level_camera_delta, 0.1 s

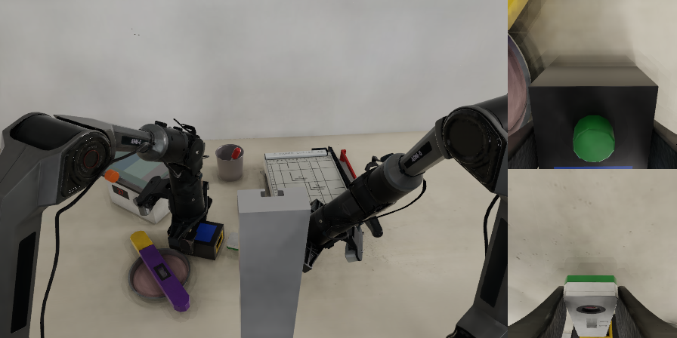R 69 604 512, -56 81 16, -26 1 -97, 34. L -126 612 556, 0 100 0, 25 0 97, 64. Camera 603, 0 62 79, 100 0 0

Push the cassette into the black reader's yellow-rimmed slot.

R488504496500503501493 L500500500500500500493
